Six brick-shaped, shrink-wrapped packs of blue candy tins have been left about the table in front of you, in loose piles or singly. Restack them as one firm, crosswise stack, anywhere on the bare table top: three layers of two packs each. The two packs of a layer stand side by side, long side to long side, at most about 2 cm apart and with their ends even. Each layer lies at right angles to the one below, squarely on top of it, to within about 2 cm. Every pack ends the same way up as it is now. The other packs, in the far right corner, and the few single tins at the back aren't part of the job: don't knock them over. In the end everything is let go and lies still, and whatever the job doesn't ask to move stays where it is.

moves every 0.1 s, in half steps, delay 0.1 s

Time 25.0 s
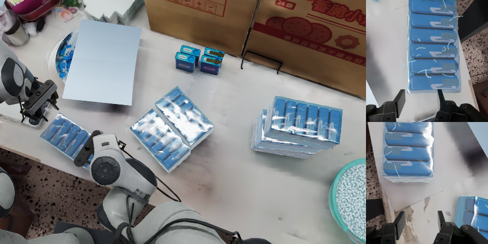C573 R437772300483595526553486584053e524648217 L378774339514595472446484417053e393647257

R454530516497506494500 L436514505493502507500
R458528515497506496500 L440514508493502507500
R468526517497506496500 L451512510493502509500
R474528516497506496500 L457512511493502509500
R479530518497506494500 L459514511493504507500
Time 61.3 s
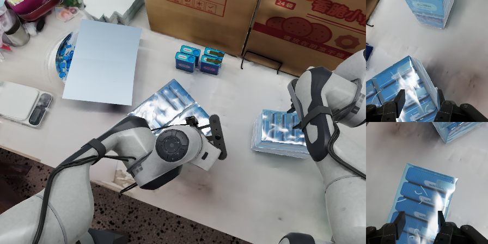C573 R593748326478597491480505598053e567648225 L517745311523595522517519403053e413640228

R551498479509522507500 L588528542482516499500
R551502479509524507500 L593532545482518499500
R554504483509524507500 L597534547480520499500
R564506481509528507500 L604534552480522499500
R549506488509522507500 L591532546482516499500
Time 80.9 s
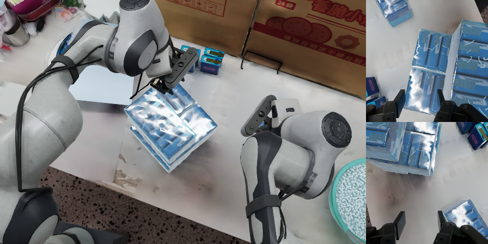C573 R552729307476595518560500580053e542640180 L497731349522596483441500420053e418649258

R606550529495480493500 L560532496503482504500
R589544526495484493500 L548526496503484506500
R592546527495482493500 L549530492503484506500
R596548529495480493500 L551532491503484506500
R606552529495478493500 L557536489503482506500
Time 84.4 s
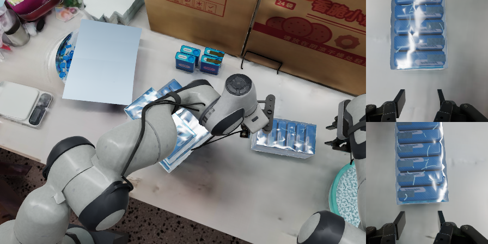C573 R628771319472596507519499598053e579655231 L560776329526596493482498402053e449673269

R536558496497492494500 L512516512504496501500
R536560496497494494500 L514518512504496501500
R534556498497494494500 L514516512504496501500
R530552499497494494500 L512512512504496501500
R529546501497494494500 L508506513506496501500
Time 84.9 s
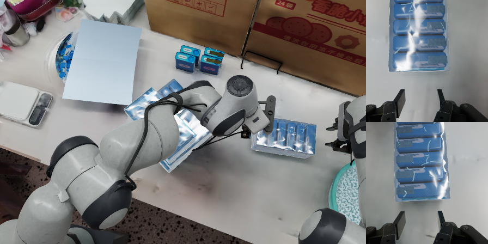C573 R630774319472596506519499598053e580656232 L562779329526596493482498402053e450674270

R526542500497492494500 L506502513506496501500
R526540500497492494500 L504500512504496501500
R526540500497492494500 L502500512
R524542498497494494500 L502500512
R524542498497494494500 L502500512
R524542498497494494500 L502500510
R524542498497494494500 L502500510
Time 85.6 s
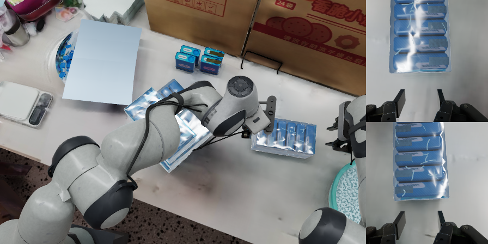C573 R630774319472596506519499598053e581657233 L562779329526596494483499401053e450675270

R524542498497494494500 L503500508
R520538499497494496500 L503502508
R514528500 L503502506
R507514503 L503502506
R503502504 L503502506
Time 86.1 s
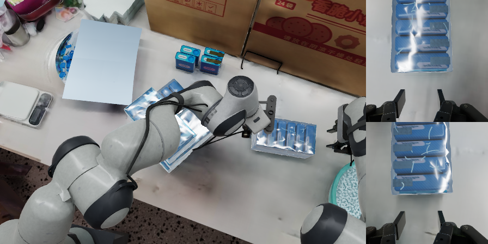C573 R633780318474596504517500599053e582659234 L562779330526596494483499401053e450675270

R501494504 L503500506
R498494502 L503500506
R498494500 L503500506
R498496498 L503500506
R498498498 L503502506
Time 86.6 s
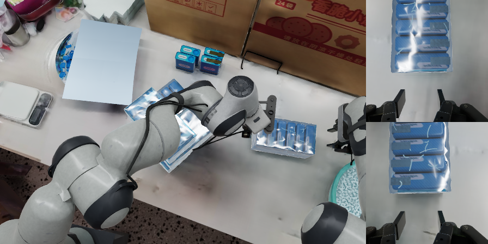C573 R634780319474596505517500599053e583659235 L562779330526597495483499401053e450675270

R495498497 L503502504
R495498497
R495498497
R497498496
R497498496
R497498496
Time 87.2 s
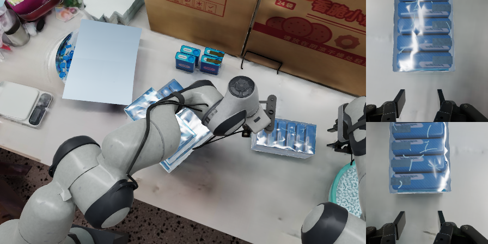C573 R634780319474596505516500599053e583659235 L562780331525597496484500401053e450675270

R496498499 L504498497
R496498499
R496498499
R497498496
R497498496
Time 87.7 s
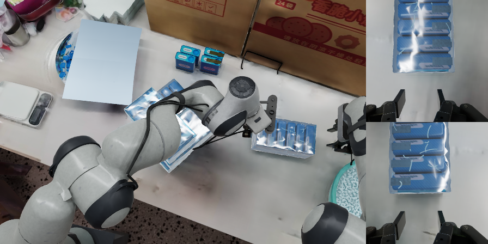C573 R634780319474596505516500599053e583660235 L562779330525597496484500401053e451677271

R497498496
R495528495 L498530498
R493556493 L496560499
R492568491 L494570499500502500500
R487586494 L502586498
R481594497 L507590495
R480582501 L512576496
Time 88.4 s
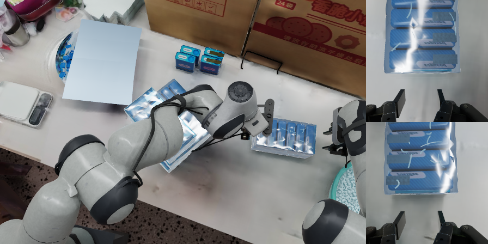C573 R632790318475597504516500599053e585662237 L562791330525597495484499401053e453681272

R463558506 L534550494
R447534509 L554524493
R429510512501502506500 L569496489503502493500
R416496510500504510500 L574480484502500489500
R419478511500504512500 L566464485502500488500
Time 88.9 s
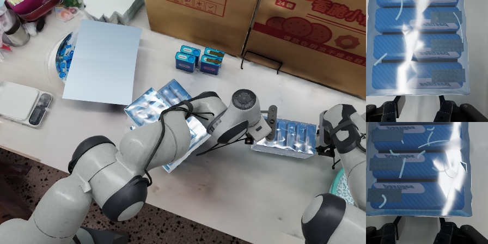C573 R627799320474597503514500599053e586665240 L569798328526596495484499401053e457687274

R411466511498504514500 L573448486503500483500
R405442514500504514500 L571424488503500481500
R402418518500504514500 L570400492503500481500
R386394521500504514500 L552376497503502481500
R381408516499504516500 L549384492501502484500
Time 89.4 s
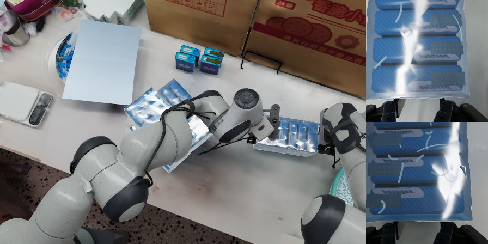C573 R627794322475597506515498599053e584663239 L571794330527596496484501401053e456687273

R365402514497504517500 L533376492501504484500
R369428504495504517500 L538398484499506484500
R353416504495508517500 L522386488499510484500
R360434497493506517500 L529404479499510482500
R367446494493506517500 L536418474499508482500
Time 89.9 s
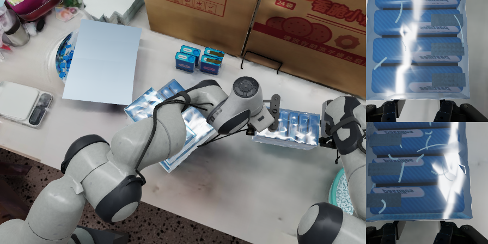C573 R623782325476597508518496598053e580658235 L566783335526596497482501402053e453682273

R355426496495508517500 L525402478499512482500
R363438494493508517500 L534412472499510482500
R346414499495514517500 L518390485497518482500
R356426498495512517500 L527402477497514482500
R366440496495508517500 L536416470497512482500
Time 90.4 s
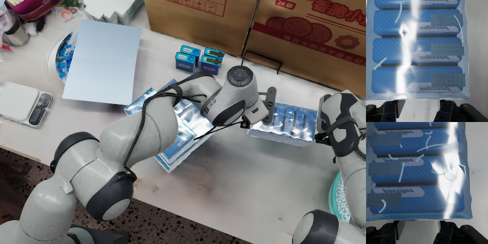C573 R616775327476597509523497597053e576654231 L560775339526596496477502403053e449678274

R356424498496514515500 L528404475495516483500
R367440496497510517500 L537418467495514483500
R348416501498518514500 L521396480495520483500
R360426501498514514500 L530406475495516481500
R347408505498520514500 L519390483493522481500
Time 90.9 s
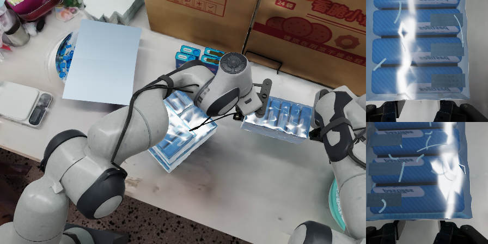C573 R609767327477597510530497595053e571650227 L554768344525597494470502405053e444674275

R363424503498514514500 L532406472493518481500
R351408507500520514500 L523392480493522483500
R367426506500516514500 L537408469493518483500
R354410510502520514500 L526394475491524481500
R370426509502516514500 L539410465491518481500
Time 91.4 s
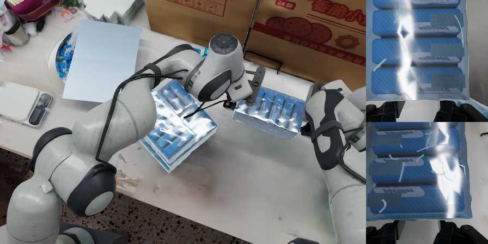C573 R599757328478597513539497592053e566646221 L546758349523597492461502408053e440672276

R354410514502520514500 L526396473491524481500
R370426511502516514500 L538412463491520481500
R357410516504520513500 L527398469491524481500
R374426513504516513500 L540414459489520482500
R354416514504520513500 L522406462489524482500
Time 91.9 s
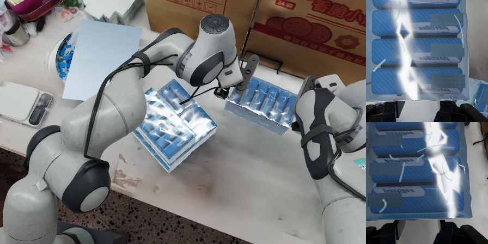C573 R590747329479597515547497588053e561643215 L539748355522597490453502412053e437671277

R370432511504516513500 L535422454489520482500
R352422514504520513500 L517414459489524482500
R370436513504516513500 L532426450489520482500
R358438511506518513500 L522428448489522482500
R350440511506520513500 L515432445487524482500
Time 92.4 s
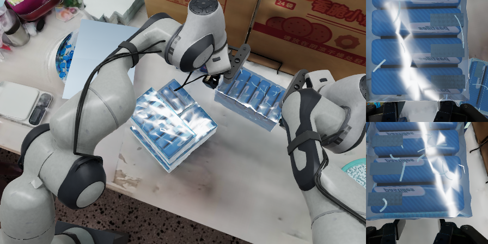C573 R579740330480596517555497584053e556641209 L531742360521597488446501416053e434671279

R366448510506516513500 L526440439487520484500
R367448514508516511500 L524440439487520484500
R361452515510518511500 L520442438487522484500
R346454513510520511500 L508446438487526482500
R363458517512518510500 L521448434487522482500
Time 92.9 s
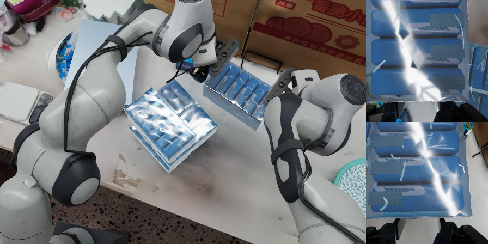C573 R566736328481597518562498578053e552640204 L521739363519597485438500421053e431670280

R367458516512516510500 L521450430487520482500
R365462514514516510500 L518456424487520484500
R352464514512518512500 L507460422487522484500
R346466513514518512500 L501464421485522484500
R338468515514518512500 L492468416486522486500
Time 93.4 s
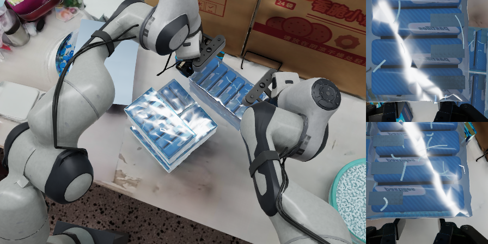C573 R552736327483597520569498572053e549639200 L511738366518597483431500427053e426668280

R337470517514516512500 L488472413486520486500
R347470517514514514500 L493474410486518486500
R349474521514512514500 L491480406486514486500
R352476523516510513500 L491486406486512486500
R358482526516508513500 L492494406488510486500
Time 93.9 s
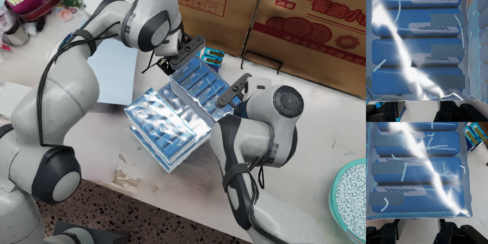C573 R535738325484596521574497568053e545639197 L496740367515597481426499433053e420664278

R366484526516506513500 L497498407488508486500
R383486528514504514500 L511502407488506486500
R396488532514504514500 L521504409488506486500
R413486535514504514500 L536500413489504486500
R421486539514504514500 L545496417489504486500
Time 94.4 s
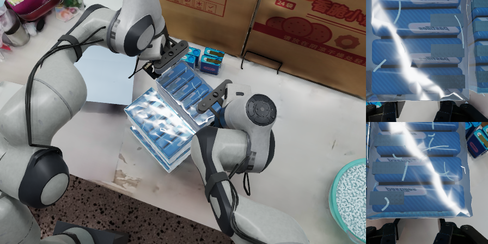C573 R525743323485596522574497567053e544639197 L487746365515597480425498434053e416660276

R436496529510504512500 L540500426490504488500
R446508517504504512500 L532502436490504491500
R448502519504504512500 L534496438492504489500
R459498511504504510500 L523488456494504491500
R467490508504504510500 L511488468497504492500
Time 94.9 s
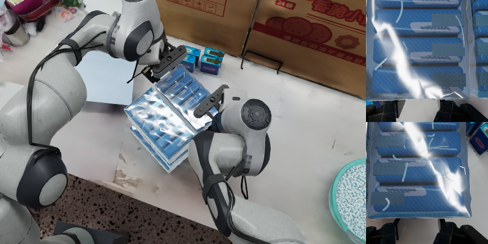C573 R525748321485597520574498567053e544640197 L486749364515597479425498434053e416660276

R474488502505504507500 L502488477499504492500
R479488497503504508500 L497488482499502494500
R485490492503504508500 L492490487499502494500
R488492488501504508500 L487490492
R491494485501504506500 L483490495501502496500
R495496481501504506500 L482490499
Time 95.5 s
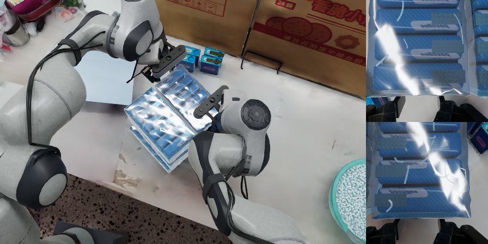C573 R524748321485597520574498567053e544640197 L485749365516597480426498433053e415660276

R498498476499504506500 L482492499
R502498473499504506500 L480492499
R500494478501504506500 L485492496
R499492480501504506500 L489490494
R497488482501504506500 L493490493
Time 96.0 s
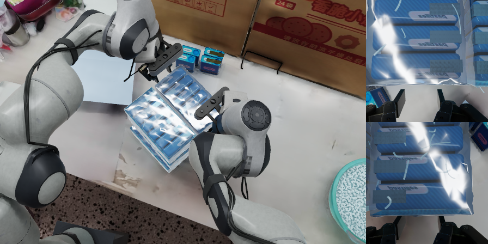C573 R525750320485597519574499567053e544639197 L483749366516597480426498433053e415660276

R495488483501504506500 L494490491
R495488483501504506500 L494492491
R495488483501504506500 L494492491
R495488483501504506500 L494492491
R495488483501504506500 L494492491
R495490483501502506500 L494492491
R495492485 L494492491
R496496490 L496492488
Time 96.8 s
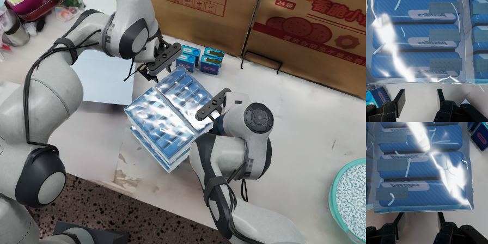C573 R525748318484597520575499566053e544639195 L483749367516597480425499434053e414660276

R497498494 L498492488
R495500497 L498494488
R496502499 L500498486
R496502499 L500500486
R496502499 L500500486
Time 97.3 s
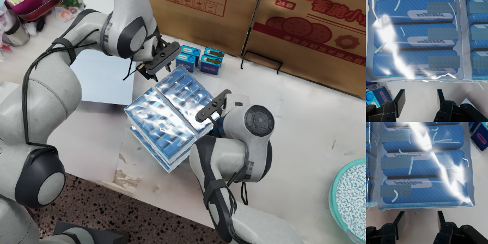C573 R525748318483597520575499566053e544639194 L483748367517597480425500434053e414659275

R498502498 L500500486
R498502498 L500500486
L498500486
L498500488
L497500492
L499500496
hold
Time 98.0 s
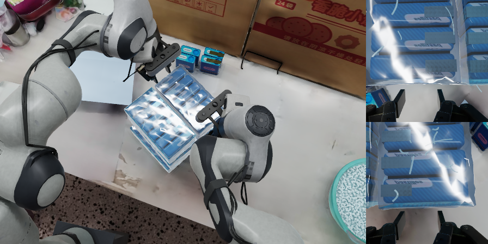C573 R525748317483597520575500566053e544639194 L483748365517596480425500434053e414659274

hold
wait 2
R512476490 L490478514
R527452479 L481452530
R530410471500502500535 L475412533500500500535
R527376467502502500535 L476380528500500500535
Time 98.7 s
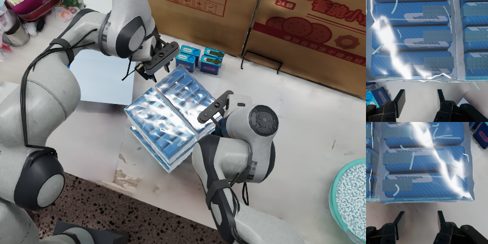C573 R527745315482597518575502566054e544640190 L480744367517597480425499434055e414658274

R515360457504502499533 L480366512500500500533
R508358450504500497520 L481366495500500500519
R502382439504500497507 L480390477500500498506
R497406434 L478412465
R498446454 L481448473
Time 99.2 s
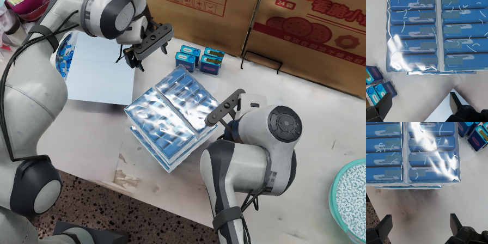C573 R529721305482597519574501567088e541641175 L477720365517597481424500435088e414655270

R502476475 L485478484
R505498493 L489500494
R506510501 L494510499
R507510503 L494510501
R505508505 L494508503
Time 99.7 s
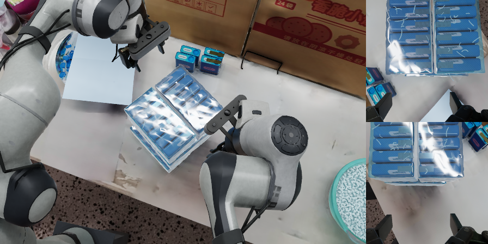C573 R528717301482596520574500567088e540643168 L476717363517597481424500435088e413653267

R505506505 L494506503
R505504505 L495504505
R505504505 L495504505
R505504505 L495504505
R505504505 L495504505
R505504505 L495504505
R503504506 L495504505
R503504506 L497504505
R503504506
R503504508 L504502501
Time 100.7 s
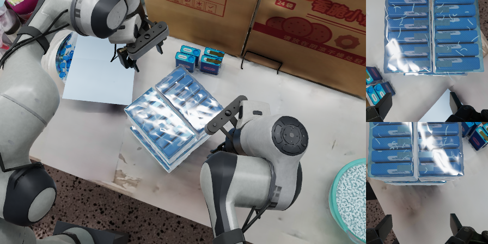C573 R529717301482596519575500567088e540643168 L475717363517597480425500434088e412653267

R503502508 L506502501
R503502508 L504502501
R503502508 L503502504
R503502508 L501502504
R503502508 L501502504
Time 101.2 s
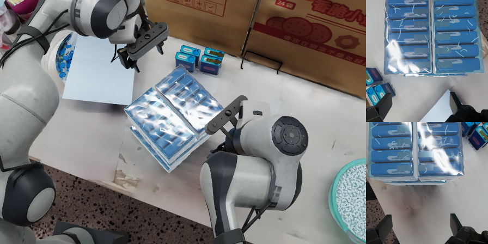C573 R529717301482597519575500566088e540643168 L475717363517596480424500435088e412653267

R503502508 L501502504
R503502508 L501502504
R503502506 L501502504
R503504506 L501502504
R503504504 L501500504
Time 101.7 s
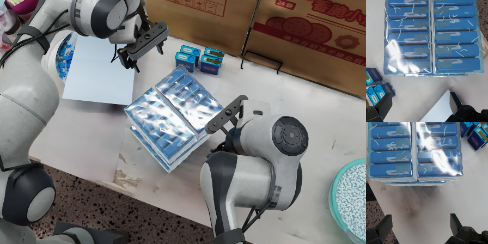C573 R529717302482596520575500566088e541643169 L475718363517596480424500435088e412653267

R503504504 L501498504
L501498504
L501498504
L501498504
L503498504
L503498504
L503498504
L501498504
L501498504
L501498504
L501498504
L501498504
L501498504
L501498504
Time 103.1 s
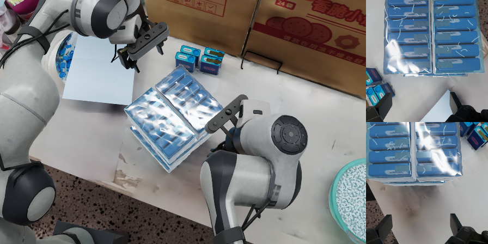C573 R529718302483596520575500566088e541643169 L475718363517596480424500435088e412653268

done
